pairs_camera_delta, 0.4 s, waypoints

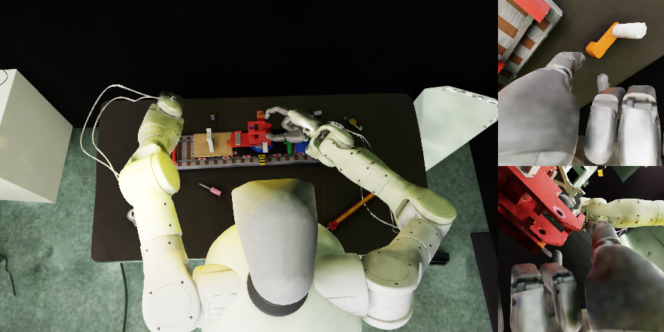R 64 -124 1209, -93 17 32, 6 94 -34, 52, tips -37 -65 203, -33 -125 202, -15 -76 99, 4 -80 92, 22 -87 79. L -263 -178 1374, -21 35 91, -2 -94 35, 31, tips -35 84 195, -33 123 194, -12 79 97, 5 80 91, 24 86 80. Camera 1301, -1 -32 -95

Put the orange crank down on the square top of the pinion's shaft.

R: position x=+0 y=+0 z=+0 grip=+2 thumb thumb_x=+0 thumb_y=+0 thumb_z=+0 index index_x=+0 index_y=+1 index_z=+0 middle middle_x=+0 middle_y=+0 middle_z=+0 ring ring_x=+0 ring_y=+0 ring_z=+0 | L: position x=-11 y=+11 z=+43 rotation rx=+1.8 ry=-2.6 rz=+4.0 grip=+2 index index_x=+0 index_y=+0 index_z=+0 middle middle_x=+0 middle_y=+0 middle_z=+0
